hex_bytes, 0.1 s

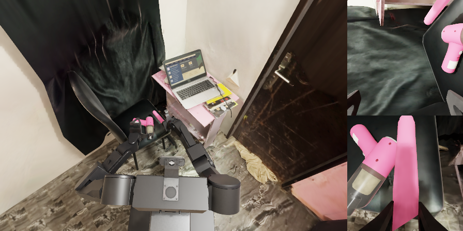R -66 1218 678, -51 71 48, 79 17 59, 27. L -222 1078 584, 5 34 94, -2 94 -34, 99. Camera 1110, 0 85 52, 100 0 0

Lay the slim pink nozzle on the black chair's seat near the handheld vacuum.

7EC7FE82B7FD7E1807FFF800800800800800800024
